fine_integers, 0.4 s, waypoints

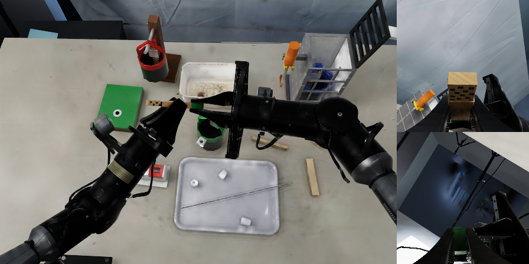R 297 33 343, 23 95 -22, -82 7 -57, 9. L 287 73 355, 79 -57 23, -53 -44 73, 17. Camera -3 4 850, 44 5 -90, 5 -100 -3
29699,3282,34258,-15113,10223,5095,941,28721,7279,35476,14771,1582,13894,1710

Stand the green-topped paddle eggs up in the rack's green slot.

29702,3280,34141,-15112,10229,5108,2432,28723,7279,35475,14790,1560,13903,0
